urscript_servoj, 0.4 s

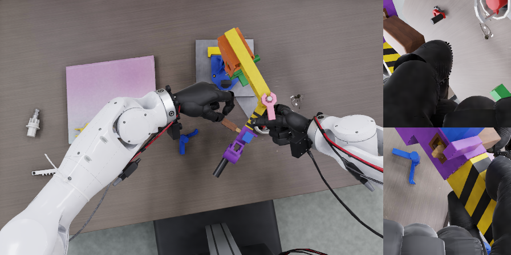R joints -8 -22 -20 -114 113 24 -16, 410 -105 223, 48 88 0, -3 1 100, 23, tips 11 -123 195, 15 -160 189, -3 -123 118, 10 -123 107, 23 -120 99. L joints 21 -56 6 -75 -34 -21 -22, 437 -51 226, -65 -72 -25, 74 -51 -43, 0, tips -3 139 185, -14 143 186, -27 122 116, -12 121 111, 6 120 104. Camera 347 50 1167, 8 -1 -100, -16 -99 0
servoj([-0.1407, -0.3754, -0.3444, -1.9828, 1.9725, 0.4245, -0.2738]) # right
rq_move(191) # right
set_thumb([0.011, -0.123, 0.195]) # right
set_index([0.015, -0.160, 0.189]) # right
set_middle([-0.003, -0.123, 0.118]) # right
set_ring([0.010, -0.123, 0.107]) # right
set_little([0.023, -0.120, 0.099]) # right
servoj([0.3717, -0.9826, 0.1003, -1.3156, -0.5874, -0.3683, -0.3895]) # left
rq_move(255) # left
set_thumb([-0.003, 0.139, 0.185]) # left
set_index([-0.014, 0.143, 0.186]) # left
set_middle([-0.027, 0.122, 0.116]) # left
set_ring([-0.012, 0.121, 0.111]) # left
set_little([0.006, 0.120, 0.104]) # left

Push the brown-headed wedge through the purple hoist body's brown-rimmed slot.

rq_move(255) # right
set_index([0.014, -0.160, 0.190]) # right
set_little([0.024, -0.120, 0.099]) # right
servoj([0.3675, -0.9800, 0.1012, -1.3309, -0.5833, -0.3573, -0.3829]) # left
